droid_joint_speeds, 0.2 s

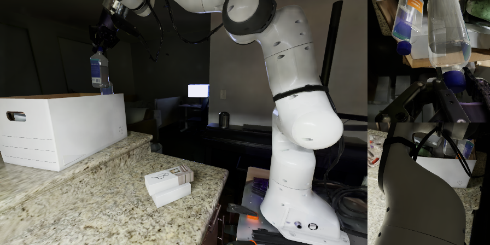R joints 7 15 -6 -66 6 121 0, 770 51 568, 63 7 -78, -6 100 5, 31. Camera 109 525 407, 44 -87 -24, -89 -45 -2

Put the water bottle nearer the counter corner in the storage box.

[-0.03, 0.29, 0.02, 0.20, 0.01, -0.02, 0.01, 1.00]
